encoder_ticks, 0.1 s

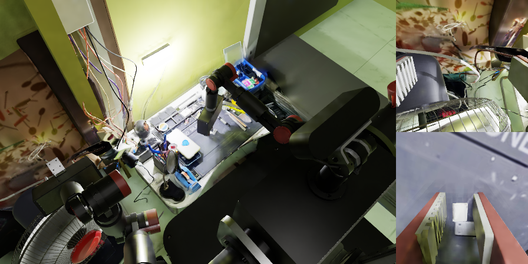R joints 144 -114 -73 -47 -28 99 -19, 465 -142 12, 0 1 -100, 42 -91 0, 20. L joints -131 -102 110 -141 23 137 -1, 458 380 346, 74 3 -67, 2 -100 -3, 70. Camera -14 318 1073, 40 -34 -85, -64 -77 0
3691,748,1212,1519,1734,3170,1828,20,554,883,3298,446,2313,3608,2041,70

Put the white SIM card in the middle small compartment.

3689,749,1212,1521,1737,3165,1828,20,554,883,3298,446,2313,3608,2041,70
